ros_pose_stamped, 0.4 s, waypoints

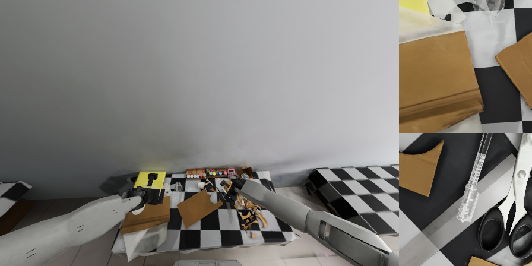R 499 -175 110, 5 11 -99, 76 -65 -3, 89. L 410 305 363, 42 -2 -91, -7 -100 -1, 89. Base. Camera 156 60 1021, 77 0 -64, 0 -100 0
right_pose: {position: {x: 0.4995, y: -0.1748, z: 0.1100}, orientation: {x: -0.906, y: -0.419, z: -0.046, w: 0.039}}
right_gripper: {position: 0.0886}
left_pose: {position: {x: 0.4099, y: 0.3047, z: 0.3631}, orientation: {x: 0.975, y: -0.038, z: 0.218, w: 0.002}}
left_gripper: {position: 0.0893}
base: {forward: 0.0000, left: 0.0000, turn_left: 0.000}

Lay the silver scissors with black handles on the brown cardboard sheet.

right_pose: {position: {x: 0.5110, y: -0.2099, z: 0.1152}, orientation: {x: -0.934, y: -0.356, z: -0.017, w: 0.016}}
right_gripper: {position: 0.0900}
left_pose: {position: {x: 0.4099, y: 0.3046, z: 0.3630}, orientation: {x: 0.975, y: -0.037, z: 0.217, w: 0.001}}
left_gripper: {position: 0.0900}
